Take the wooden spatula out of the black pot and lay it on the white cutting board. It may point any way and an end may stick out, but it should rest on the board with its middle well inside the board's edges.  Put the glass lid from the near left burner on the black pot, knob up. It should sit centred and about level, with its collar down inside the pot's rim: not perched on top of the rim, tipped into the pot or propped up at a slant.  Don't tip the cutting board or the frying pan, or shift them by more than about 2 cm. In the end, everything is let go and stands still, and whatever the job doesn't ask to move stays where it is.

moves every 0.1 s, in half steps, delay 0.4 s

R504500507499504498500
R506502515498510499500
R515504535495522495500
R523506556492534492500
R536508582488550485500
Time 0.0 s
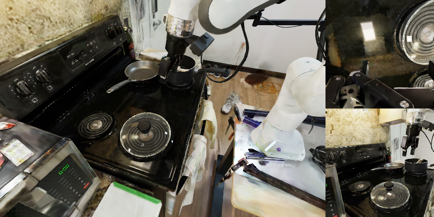C544 R504586378483599501453492412088e631496355

R542510597485562481500
R544510606482570480500
R541508611482572478500
R540512616482574478500
R541516617482574478500
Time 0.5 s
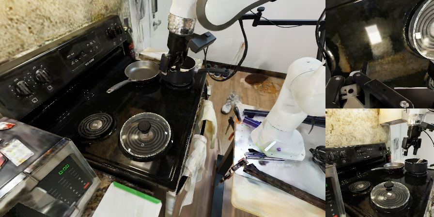C544 R508587387486599500438491422088e630496356

R537524612482566480500
R534530607483558482500
R527528586486546485500
R518524568487536489500
R509514543490526492500
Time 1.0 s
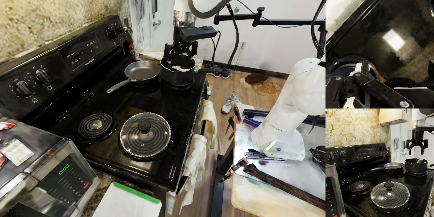C544 R518591409497600494409494458088e625496360

R503506526492518494500
R499498513493512496500
R497494503495508497500
R496492501495506497500
R498492501495504497500
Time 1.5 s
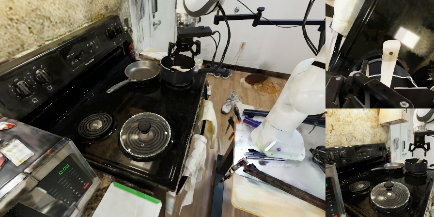C544 R524597424501599489402499482088e618496365

R498492501495504497500
R498492501495504497500
R496494501
R496496501
hold
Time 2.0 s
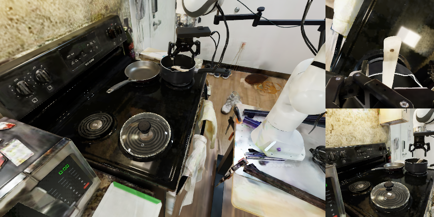C544 R524597425502599488401500484088e617497366

hold
hold
hold
hold
hold
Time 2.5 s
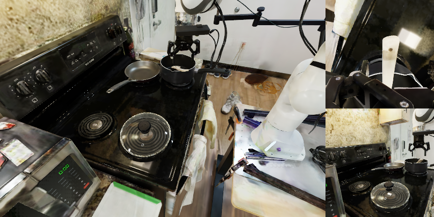C544 R524596425502599486401500486088e616497367

R506506498501500502482
R510514497501500502482
R515530496501500502485
R519542495501500502494
R515548496
R510548497
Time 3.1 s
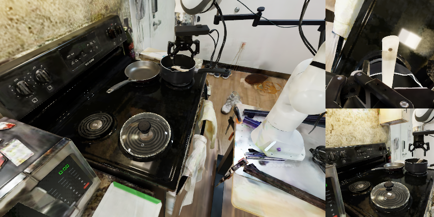C544 R524596425502599486401501486081e616497367

R504538499503498505500
R502528499503496505500
R498518501503496505500
R499512502503496505500
R497510503503496505460
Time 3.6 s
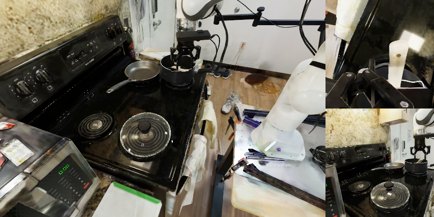C544 R526602424504599485401502487070e616497367

R497510503503496505460
R497512503503496505460
R500510500503496505460
R502506499501498504460
R501502498501498502461
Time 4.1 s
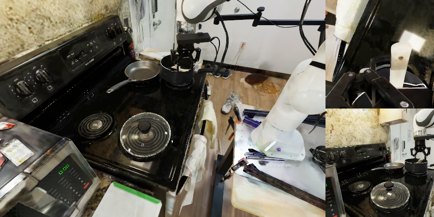C544 R527604424504599485401502487062e615497367

R501498498501500502470
R501496498500500500474
R502488493504500501475
R503482489506500500475
R506460474515498502490
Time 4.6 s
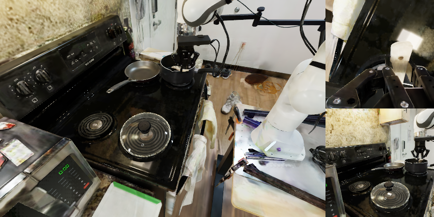C544 R526606425502599486401500486026e616497367

R506442461526496504490
R509424446534484505490
R508414434539474508490
R507420432537466509490
R506430436536460509490
R508448452529466507490
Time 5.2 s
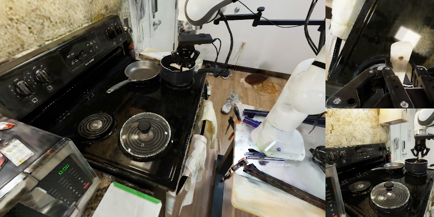C544 R525601421500600492402499482025e620496363

R508462467522468505490
R506476484517478502490
R505484495513484501490
R502492501510490499490
R502494506506494500490
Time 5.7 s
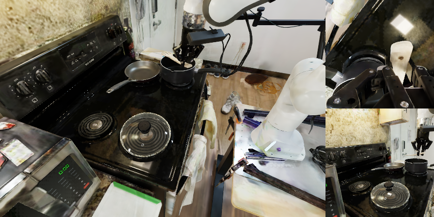C544 R524588408493599510408498461025e635497352

R500496506506496498490
R500496506
R500494506
R498494507
R497494505
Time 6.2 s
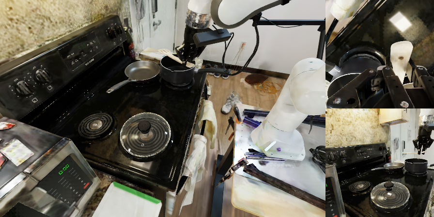C544 R525586406491599514411498454025e640498350

R497496503
R499496502
R499496502
R499496502
hold
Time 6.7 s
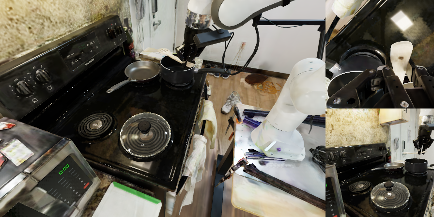C544 R525586406491598516412500452025e640498350

hold
hold
hold
hold
R498502492500496500490
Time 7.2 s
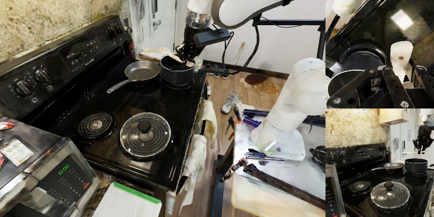C544 R525585407491598516412500452025e640498350

R496502486500490500490
R491504467500474500490
R487506452500460500490
R483510428499442502490
R479514412499428504490
R480516398498420507490
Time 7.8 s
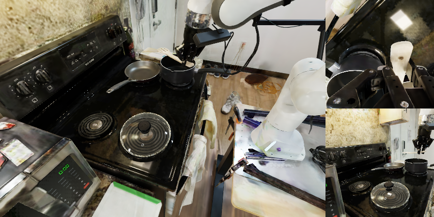C544 R524585405491598516413500451025e640498350

R480516392496416507490
R480516390496414507490
R480514390496414507490
R480516390496412507490
R478516390496412507490
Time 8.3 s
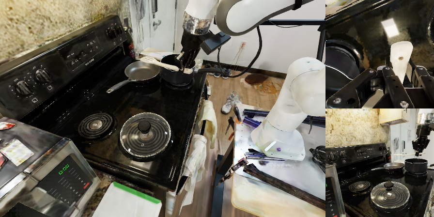C544 R519586391486598513438501422025e643498353

R476516393495412505490
R474516393495414505490
R470518394495414505490
R466520393495414505490
R459522389495414505490
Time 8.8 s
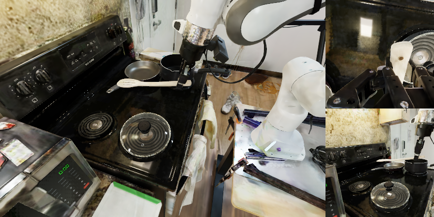C544 R515588370480598502488500401025e645498358

R453522384495416505490
R442530371495422503490
R431538363497428503490
R419548354497438503490
R411558348495448503490
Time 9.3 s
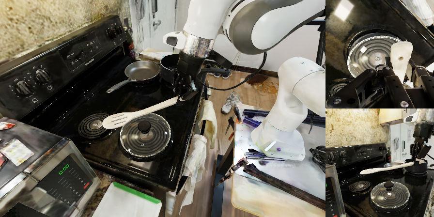C544 R511590350480597490542500409025e640497362

R404566345495462503490
R400572344494474502490
R401570356494484502490
R403568366494492502490
R416556392494498502490
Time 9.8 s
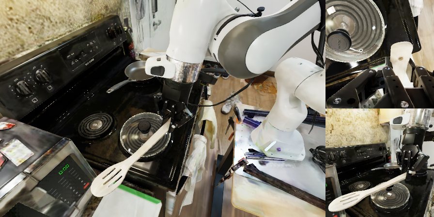C544 R502597324483597482574501433025e623496360

R429544411494500502490
R447530439
R460518459
R471508477
R480502487
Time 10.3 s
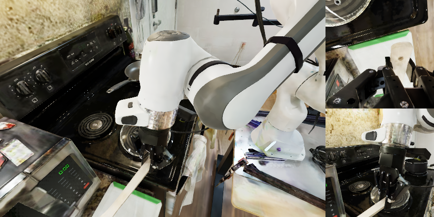C544 R488609300485597480580501441025e602500352

R485500491
R490500494
R492502494
R493502496
R493502498
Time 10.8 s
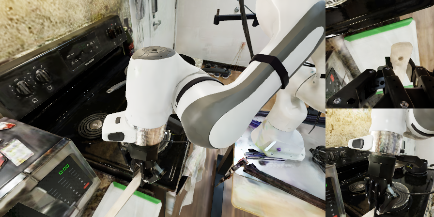C544 R483612293485597479580500441025e594503348

R494502502
R497500503
hold
hold
hold
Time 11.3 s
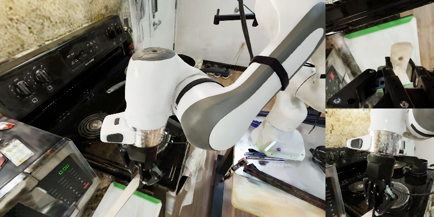C544 R482612292484596479580500440025e594503348

hold
hold
R499510498
R499520496
R495548487
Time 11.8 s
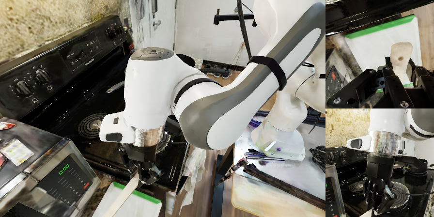C544 R482612293484596478580500440025e593504348

R491574480498502499490
R488606470
R485628465
R485622465
R484610469
R485582475
R487562483
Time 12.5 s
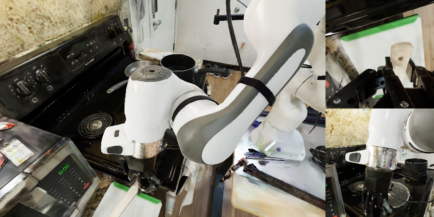C544 R481622290484596478580500440025e588507346

R490544486
R494534491
R496524493
R498518494
R498510494
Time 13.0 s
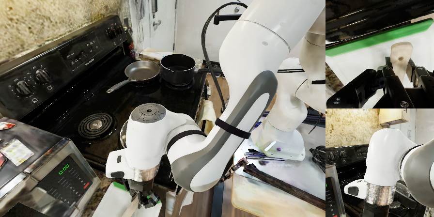C544 R479641286484596478580499440025e577514342

R499506496
R499502496500502500524
R499502496500502500524
R499502496500502500524
R501502498500500500517
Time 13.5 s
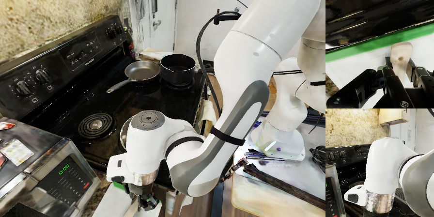C544 R478645286484596478580499440025e575517341

R501504498500500500508
R501504498
R501504498
hold
hold
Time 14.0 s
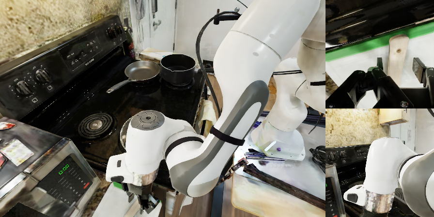C544 R478645285484596478579499439049e575517341

hold
hold
hold
hold
hold
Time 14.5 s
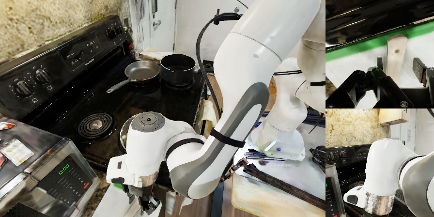C544 R478645285484596478579499439049e575517341

hold
R500486500
R500474500
R502440506502502499500
R507408511
R514370538508514492538
R520344561513526486538
R525340597518538483536
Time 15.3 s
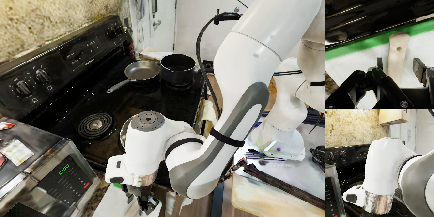C544 R477644285483596477579500439049e576516341

R529348621522546482527
R531382645526552479519
R532412661527554478510
R531450674527556478500
R528476681527556478500
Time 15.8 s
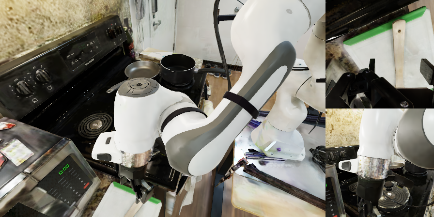C544 R476622292485597483571499429074e584509344

R527502677524548479500
R525516669520542482500
R524522639517530487500
R523528612514520490500
R524524576510512491500
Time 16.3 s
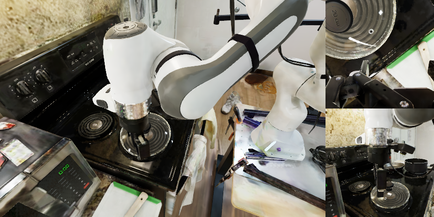C544 R479608320493600500544503410088e592504350

R522520554509508494500
R520512536509504496500
R517508527507504496500
R514504521507502496500
R513504519507502496500
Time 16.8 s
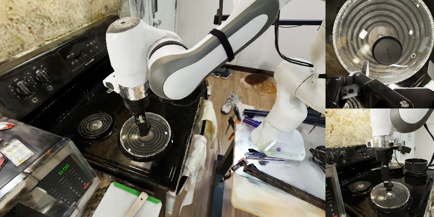C544 R480612341499600506529505405088e592504354

R513504519507502496500
R513502519507502496500
R513502517505504497500
R511500512
R507500504
R506498500
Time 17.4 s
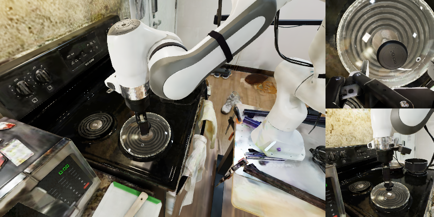C544 R480613343500600507529507405088e591504354

R504496499
R504496499
R502496499
R502496499
R502496499
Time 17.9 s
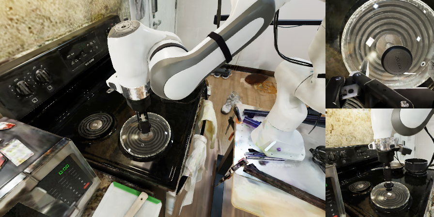C544 R482613345502600509528508404088e591504354

R502496499
hold
hold
hold
hold
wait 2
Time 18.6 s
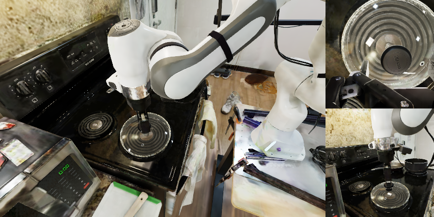C544 R482613345502600509527508404088e592504354

hold
R498510501
R498520501501498502500
R497530503
R494538502
R488534501
R484530502
R482524501
R480518501
R480514501501498504460
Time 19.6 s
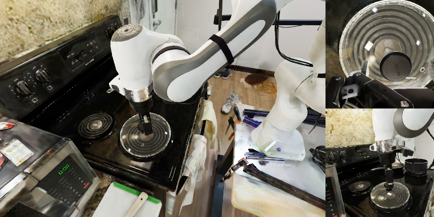C544 R484615345503600509528508404088e592503354

R480514501501498504460
R481514499499498504460
R481514499499500504460
R484512500499500504460
R488510501501500502460
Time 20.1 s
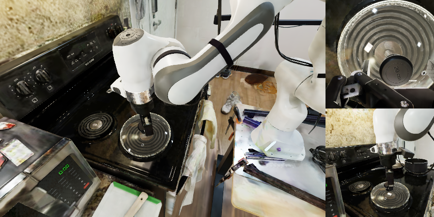C544 R484617345503599510528508404080e591504354

R492506500501500502460
R492506500501500502460
R492496500501500502460
R492486500
R492456502
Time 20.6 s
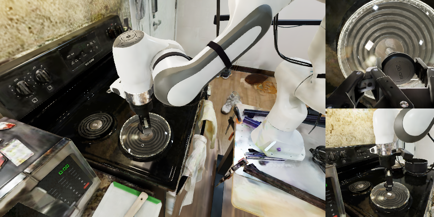C544 R483618346502600510528509404052e591504354

R493426506499500502490
R500398523492504502490
R507370542488506503490
R517368549484508502490
R530378552484506500490
R536406534485504498490
R535428516487500497490
